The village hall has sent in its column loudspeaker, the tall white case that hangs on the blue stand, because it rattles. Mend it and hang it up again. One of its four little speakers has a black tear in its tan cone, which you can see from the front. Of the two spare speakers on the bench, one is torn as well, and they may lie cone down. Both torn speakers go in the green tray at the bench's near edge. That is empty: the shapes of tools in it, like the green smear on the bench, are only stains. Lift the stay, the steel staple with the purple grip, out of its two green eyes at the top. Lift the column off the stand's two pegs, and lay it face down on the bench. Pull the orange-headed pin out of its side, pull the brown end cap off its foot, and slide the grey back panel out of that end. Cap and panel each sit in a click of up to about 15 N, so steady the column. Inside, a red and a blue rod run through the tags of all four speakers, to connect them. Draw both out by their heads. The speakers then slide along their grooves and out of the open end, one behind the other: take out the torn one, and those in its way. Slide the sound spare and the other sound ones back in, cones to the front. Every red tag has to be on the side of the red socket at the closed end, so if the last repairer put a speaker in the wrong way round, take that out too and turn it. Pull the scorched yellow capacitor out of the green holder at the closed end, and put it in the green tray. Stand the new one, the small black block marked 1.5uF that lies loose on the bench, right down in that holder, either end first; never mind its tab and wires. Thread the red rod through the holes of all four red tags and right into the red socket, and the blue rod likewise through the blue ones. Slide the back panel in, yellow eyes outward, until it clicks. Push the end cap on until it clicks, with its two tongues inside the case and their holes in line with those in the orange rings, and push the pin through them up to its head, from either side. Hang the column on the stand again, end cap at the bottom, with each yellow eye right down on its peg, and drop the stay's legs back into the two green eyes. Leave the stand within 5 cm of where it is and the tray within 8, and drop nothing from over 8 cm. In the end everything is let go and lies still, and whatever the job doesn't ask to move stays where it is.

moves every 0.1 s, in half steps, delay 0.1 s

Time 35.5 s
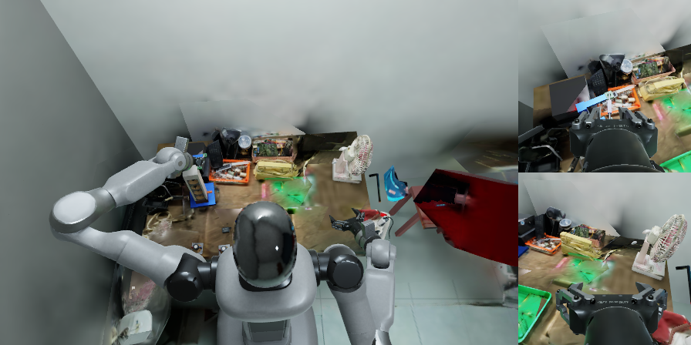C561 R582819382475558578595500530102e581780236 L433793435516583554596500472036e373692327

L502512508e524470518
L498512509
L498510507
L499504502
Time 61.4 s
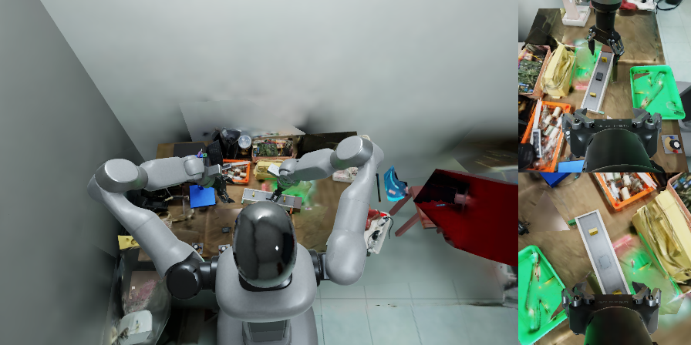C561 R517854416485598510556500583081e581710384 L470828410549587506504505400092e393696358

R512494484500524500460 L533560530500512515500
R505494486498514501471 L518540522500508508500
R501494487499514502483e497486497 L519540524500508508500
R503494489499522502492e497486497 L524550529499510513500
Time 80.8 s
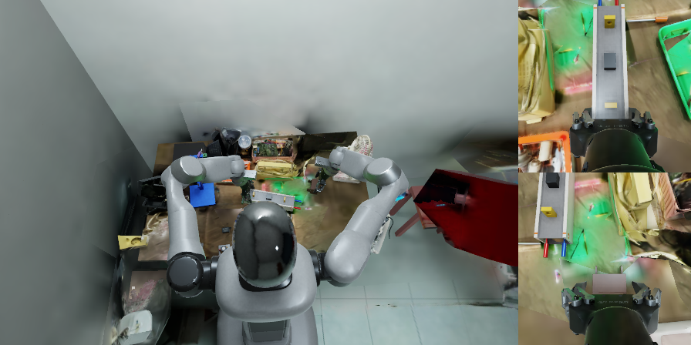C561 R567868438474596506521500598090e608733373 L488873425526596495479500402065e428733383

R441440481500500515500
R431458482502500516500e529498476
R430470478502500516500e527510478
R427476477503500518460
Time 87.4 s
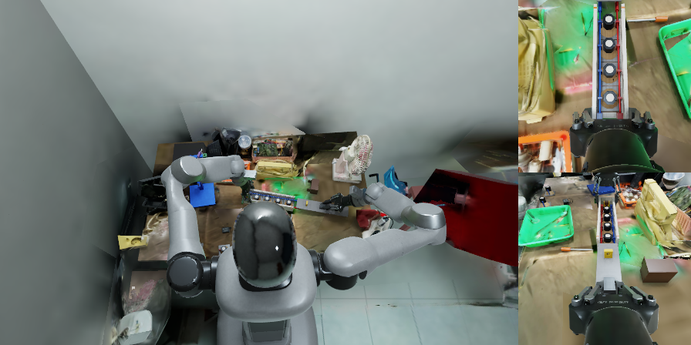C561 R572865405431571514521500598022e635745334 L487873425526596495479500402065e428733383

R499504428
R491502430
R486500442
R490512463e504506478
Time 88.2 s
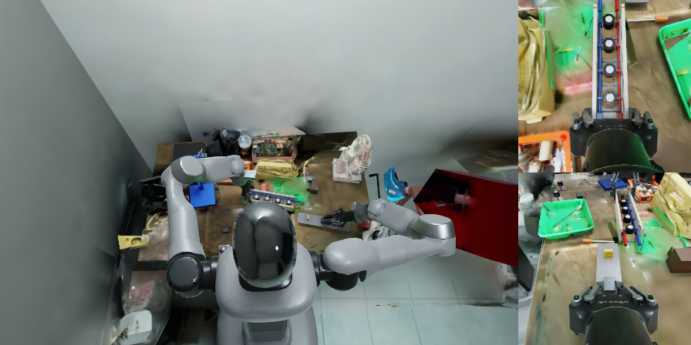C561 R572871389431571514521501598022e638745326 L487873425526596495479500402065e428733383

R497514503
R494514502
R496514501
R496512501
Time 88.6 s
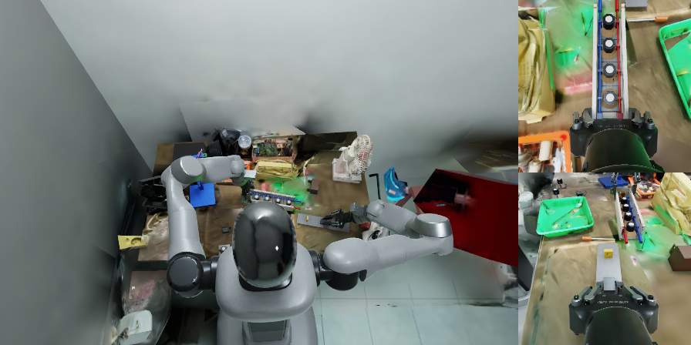C561 R572873389431571514520501598022e637747328 L487873425526596495479500402065e428733383

R496512501
R496510501
R497506503
R497502503
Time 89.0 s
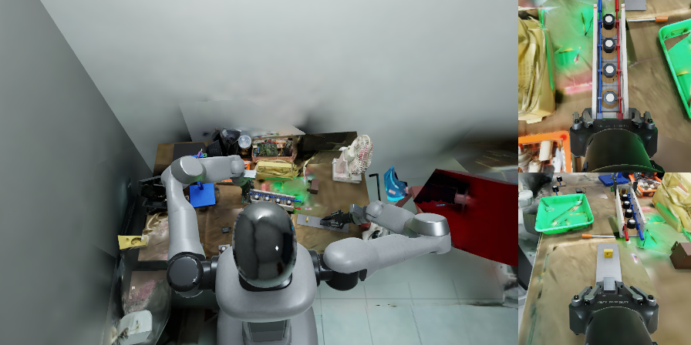C561 R572876389431571514520501598022e637748329 L487873425526596495479500402065e428733383

R495500504
R494500502
R496498501
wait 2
R498500501500500500519 L500500500500500500524
R498500501500500500519 L500500500500500500524
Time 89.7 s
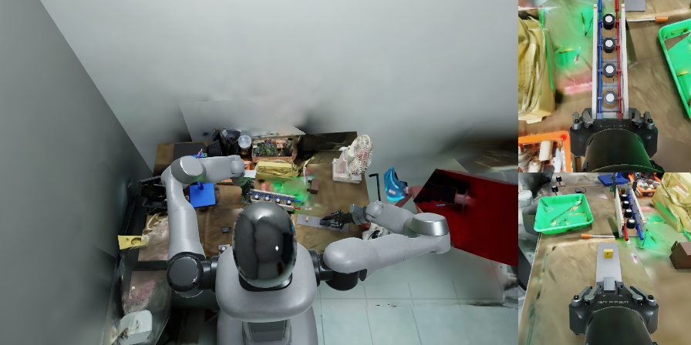C561 R571876389431571514521501598023e637748329 L487873425526596495479500402066e428733383

R498500501500500500517 L500500500500500500521
R498500501500500500505 L501500498500500500507
hold
hold
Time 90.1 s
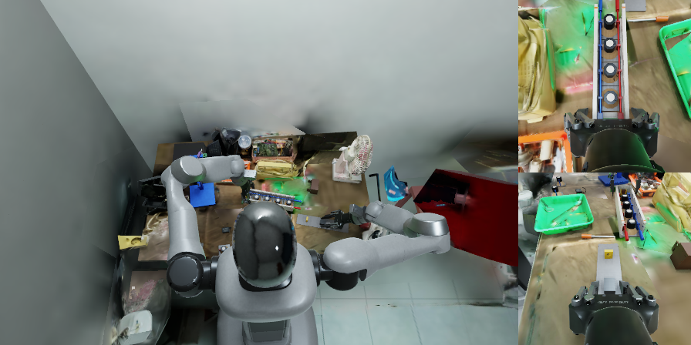C561 R571876389431571514521501598040e637748328 L487873425526596495479500402087e427732383

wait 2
R499476502 L500476500
R497452503 L500448500
R482448524501500498500 L508438500
R464458543500498494500 L519444493499500496500
R458468543501498496500 L520460488
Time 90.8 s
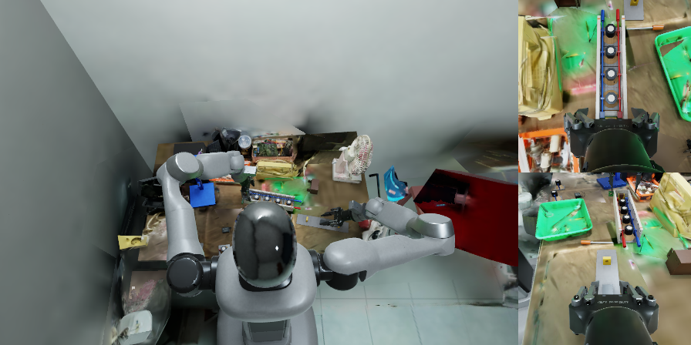C561 R568868392433573513521502598040e638745328 L489863425527596495480501402087e426726382

R457478547503498495500 L537476490498500492500
R456488552500500492500 L558486486497500488500
R448486558500498492500 L567490481498500486500
R448490558500498492484e481524536 L572492482498500484500
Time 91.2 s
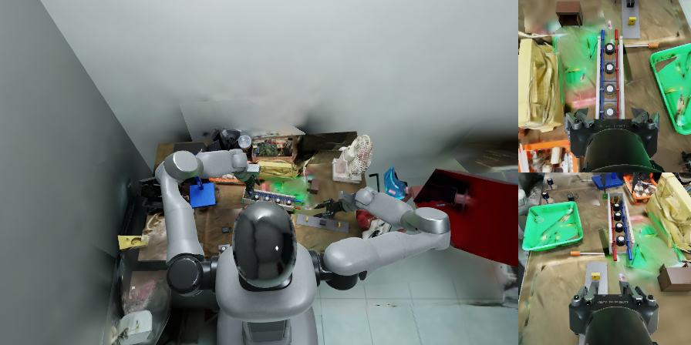C561 R559866402437577512521501598040e635747333 L498859423533594494481501402087e426725382

R451496555500498492484e479528537 L573494480498500484500
R453500555500500492488 L576496483498500484500
R472500535 L551496488497500490500
R474504532 L549502491497500490460
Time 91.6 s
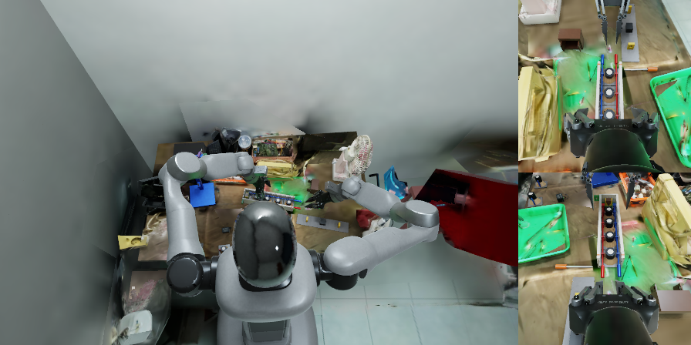C561 R550865411441580511520501598024e631751341 L511858419542590492481501402087e427729383

R474516534499500496500 L560502492498498486460
R461520538498500494500 L576504483498498484460
R474510528 L549502489499500490477
R484514517 L550504492499500490488
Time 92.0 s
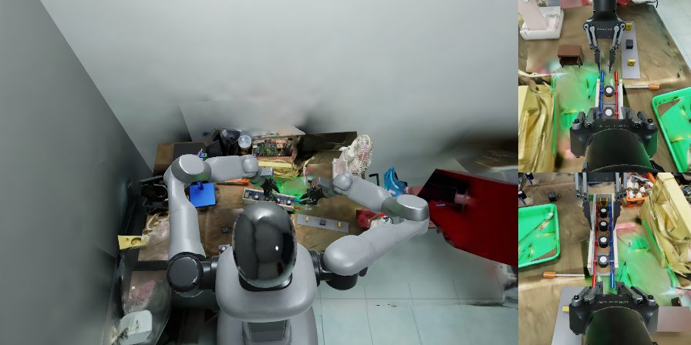C561 R544869416443582510520501598024e627754347 L523858417550586491482501402040e430733383

R490522509 L554506493499498488500
R485524504 L558508486499500488500
R492514500 L530504496500500492500
R500506500 L519512501
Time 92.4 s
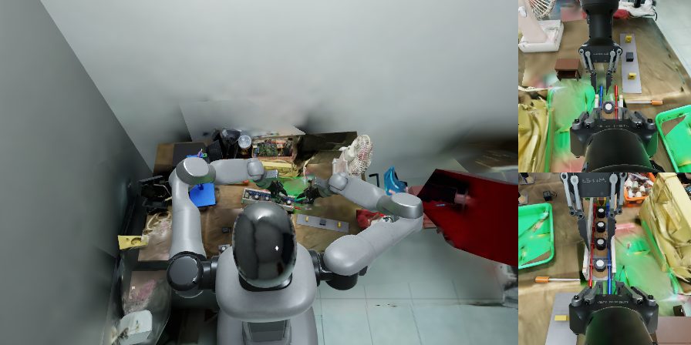C561 R542872418443582511520501598024e625756349 L532859415556583491482501402036e433738383

L517522502499498496500
L517522495
R502502499500500500476 L508520500e517508502
R502502499500500500476 L505516503e517504502
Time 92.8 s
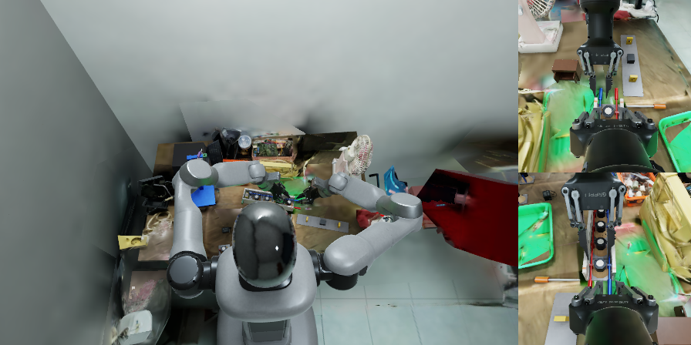C561 R542872418443582511520501598015e624756350 L535863415557581491483501401036e435741383

R500502500500500500485 L499516502
R500502500500500500493 L497514503
R500500500500500500493 L500514500
R500500500500500500493 L500516500
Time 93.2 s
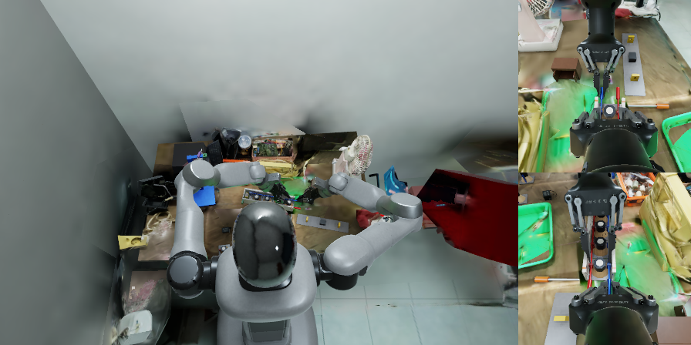C561 R542872418443582511520501598008e624756350 L535866415557582491484501401036e437742383

L501514502
L499510502
L498504501
hold
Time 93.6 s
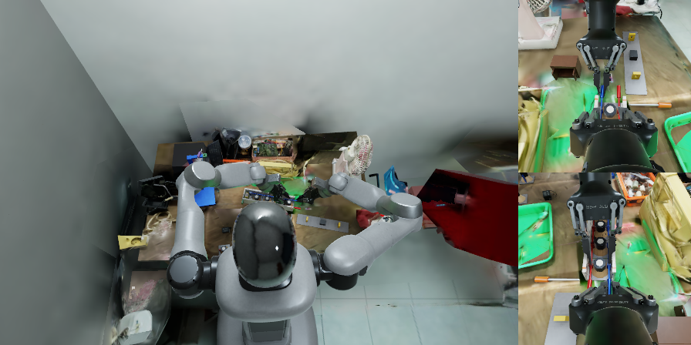C561 R542872418443582511520501598008e624756350 L535867415557582491484501401036e437743383

L499502498500502500465
L499502498500502500465
L500502500500500500475
L498502501500500500475
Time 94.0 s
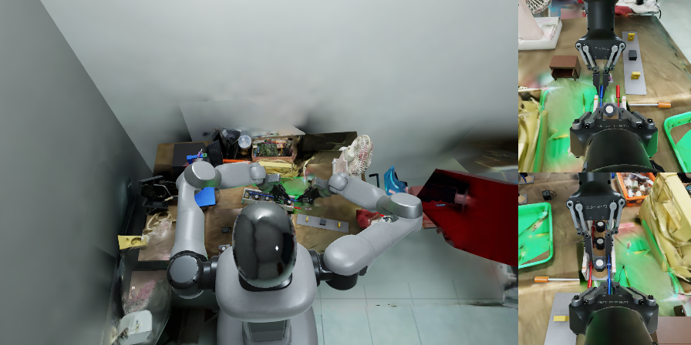C561 R542872418443582511520501598008e625756349 L535867415557581491483501401025e438743383

L500502500500500500475
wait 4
R524500496
R549500489
R572502484
R579502484
R565504486
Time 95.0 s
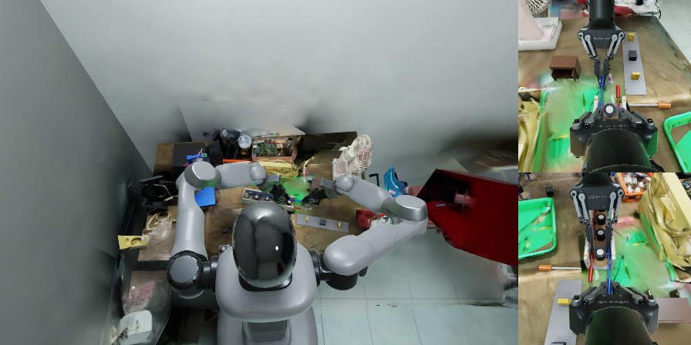C561 R553872415443581511520501598008e628754345 L535867415557581491483501401025e438743383

R565504488
R571502487
R569502487e516500469
R567502488e516502467
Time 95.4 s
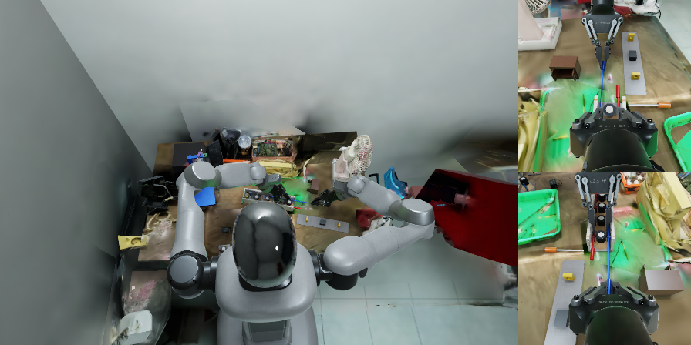C561 R565873413443582511520501598008e631752341 L535867415557581491483501401025e438743383

R569500487
R565500488
R568502490
R570500489
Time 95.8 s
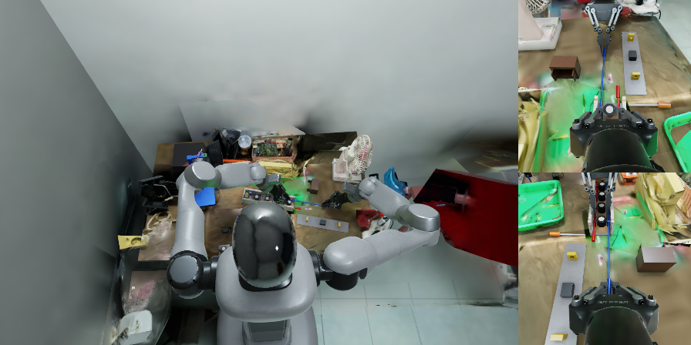C561 R576872410443581511519501598008e633752336 L535867415557581491483501401025e438743383

R568500490
R568500490
R571500487
R567502488
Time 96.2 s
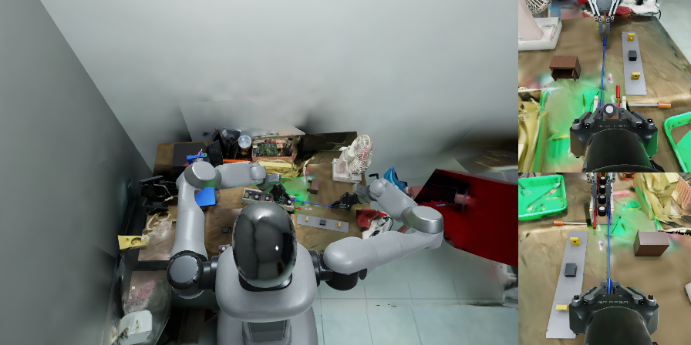C561 R589872408443581511519501598008e634751333 L535867415557581491483501401025e438743383

R567502488
R569500487e505508482
R554500491e504508484
R536500511
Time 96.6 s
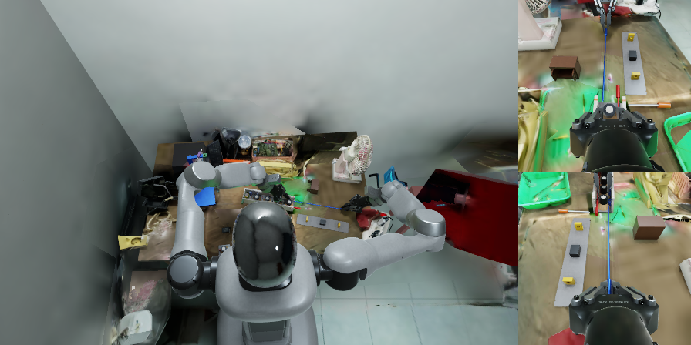C561 R601873405443582510520501598008e635752332 L535867415557581491483501401025e438743383

R523500525
R521500540
R513498546
R506496544
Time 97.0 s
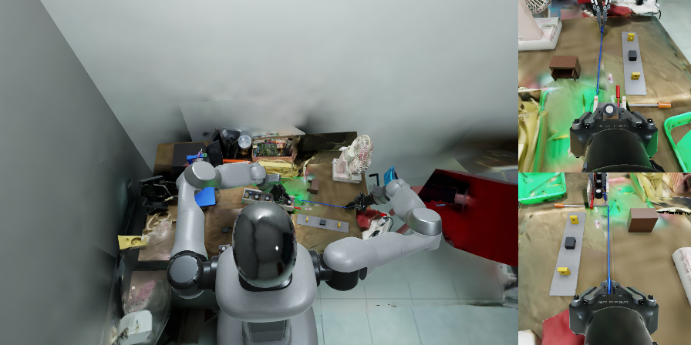C561 R604874409443582510520502598008e633754335 L535867415557581491483501401025e438743383

R506498536501500498492
R505498526
R503502520
R504506513
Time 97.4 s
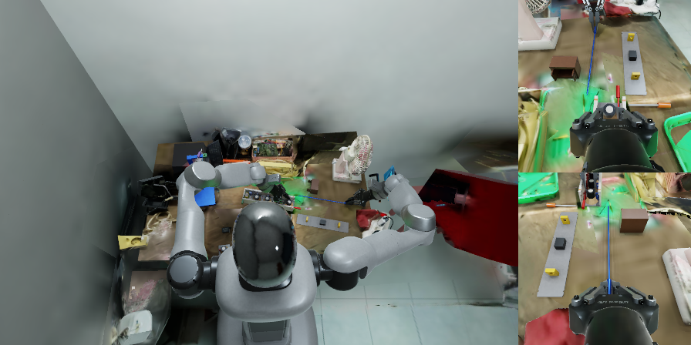C561 R605874414444582510520502598008e631756339 L535867415557581491483501401025e438743383

R504508513
R501508510
R501508510
R501508510
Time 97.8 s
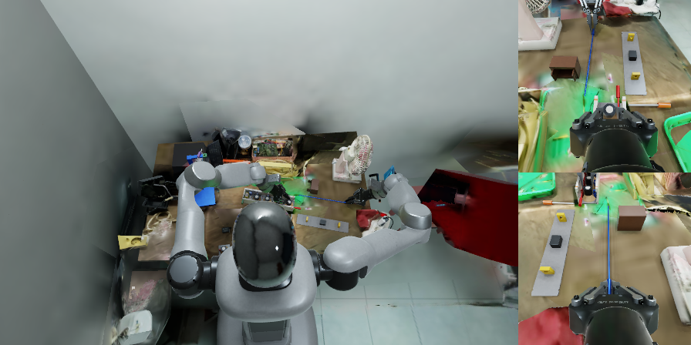C561 R605876416444582510520501598008e629758341 L535867415557581491483501401025e438743383

R502506508
R502502506
R501498504
R499498504
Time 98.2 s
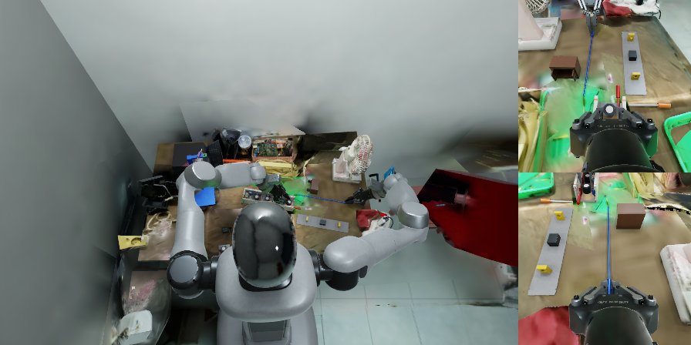C561 R606877416444582510520501598008e628759341 L535867415557581491483501401025e438743383

R499498504
R499498504
R501498502
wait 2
R500498500502502499514
R500498500502502499514
R501500498500500500511
hold
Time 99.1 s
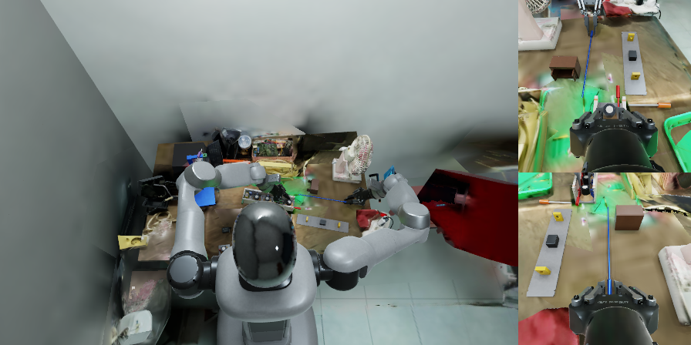C561 R606877417444582511520500598021e629759341 L535867415557581491483501401025e438743383

hold
hold
hold
R508480498
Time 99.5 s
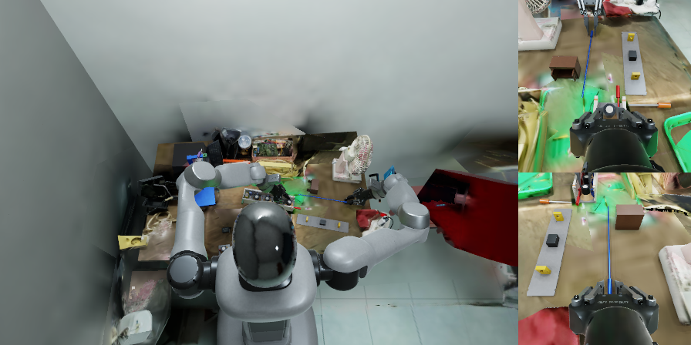C561 R605877417444582511520500598021e629758340 L535867415557581491483501401025e438743383

R515462494
R486464494
R448478492
R442488491
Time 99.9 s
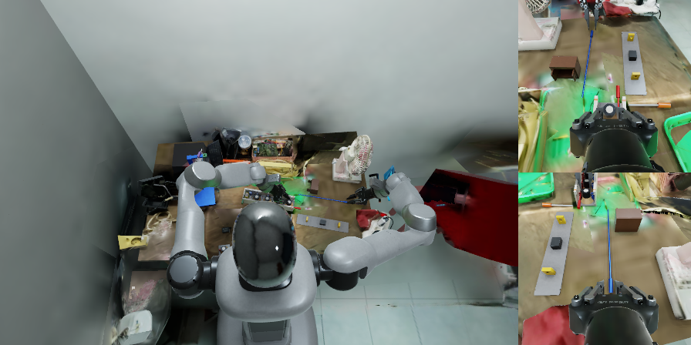C561 R603872415445583512521500598021e632754337 L535867415557581491483501401025e438743383

R443490491
R442492491
R424492488
R450494491e503504489
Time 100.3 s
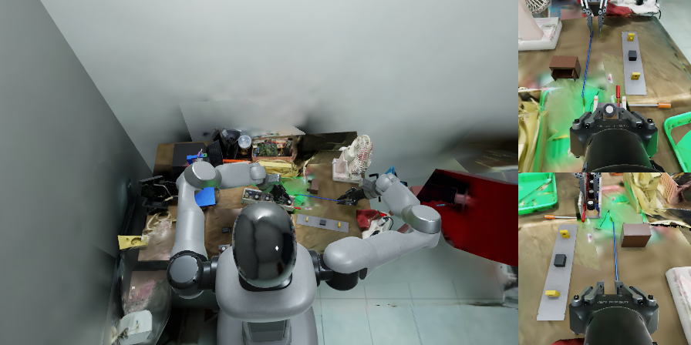C561 R590870414444582512521500598021e633753335 L535867415557581491483501401025e438743383

R452494491e503506487
R441494489
R422492486
R447492490
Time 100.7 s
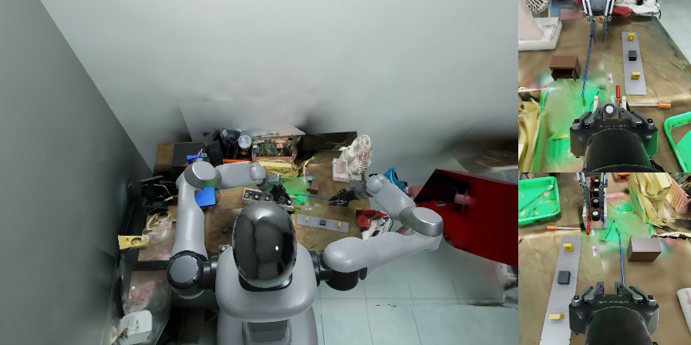C561 R579870412444582512521500598021e634753333 L535867415557581491483501401025e438743383

R452492491
R442494491
R422492488
R445494490
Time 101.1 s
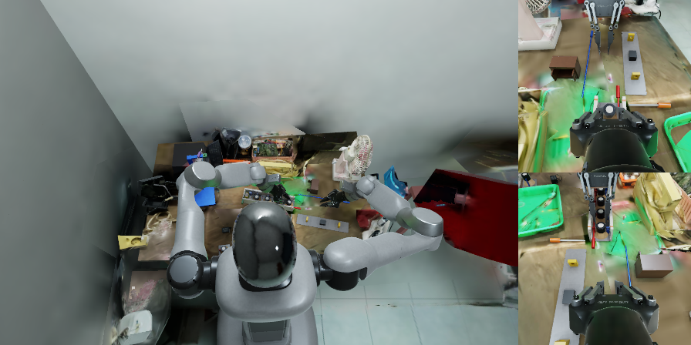C561 R568868411445582512521500598021e634753333 L535867415557581491483501401025e438743383

R445494490e496516499
R439496490e496520499
R418492487
R443494491
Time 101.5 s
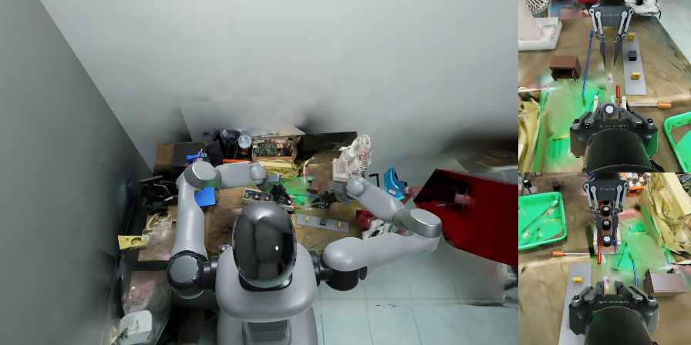C561 R556868409445583512521500598021e633756333 L535867415558581491483501401025e438743383

R453500494
R457506495
R448504492
R459504493
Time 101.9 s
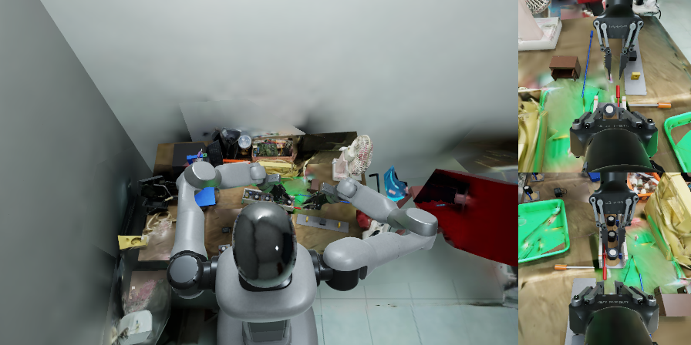C561 R548868408445582512521500598021e631758335 L535867415558581491483501401025e438743383

R470504496
R479510498
R485514498
R489514499
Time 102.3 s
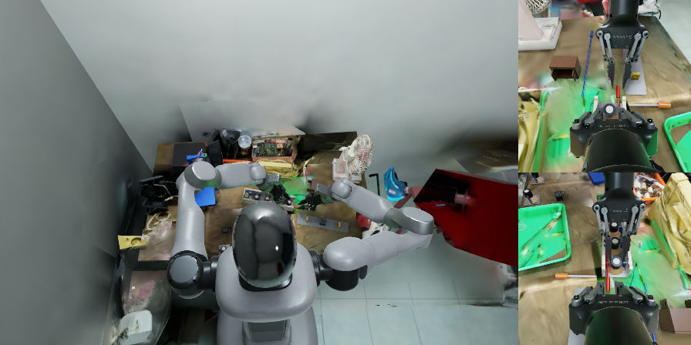C561 R543869408444582512520500598021e630760337 L535867415558581491483501401025e438743383

R494514500
R494514500e494516500
R495514497e494516500
R492512500
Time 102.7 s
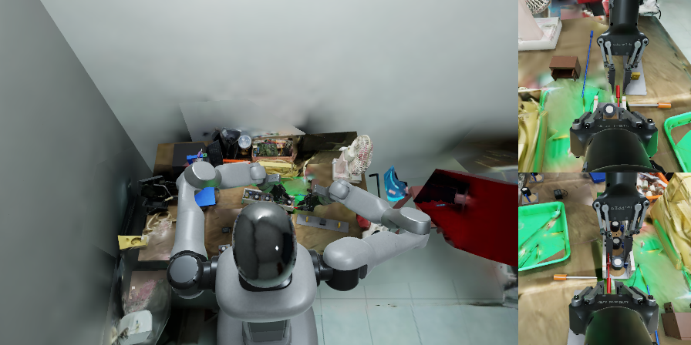C561 R541871408444582511520500598021e629762338 L535867415558581491483501401025e438743383

R495508504
R499504502
hold
R502502499500500500479
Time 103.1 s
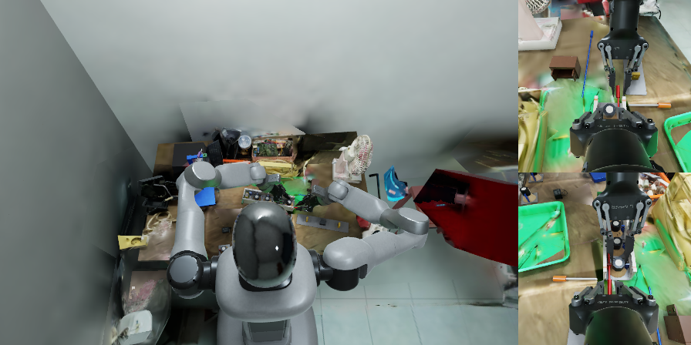C561 R541872408444582511520500598021e628763338 L535867415558581491483501401025e438743383

R502502499500500500479
R502500501500500500488
R502500501500500500493
R500500500500500500493
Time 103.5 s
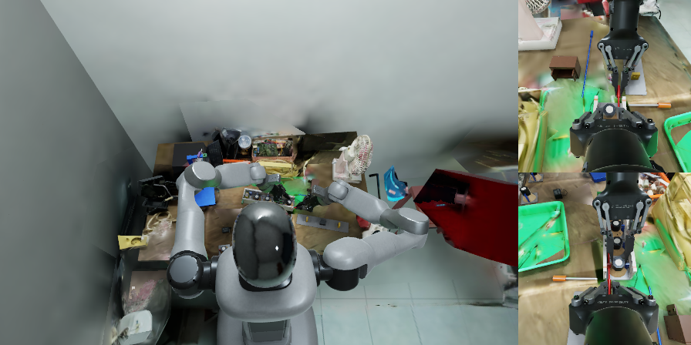C561 R541872408444582511520500598008e629762337 L535867415558581491483501401025e438743383

R500500500500500500493
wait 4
R526500495
R553500489
R574502484
R576504483
R564504484
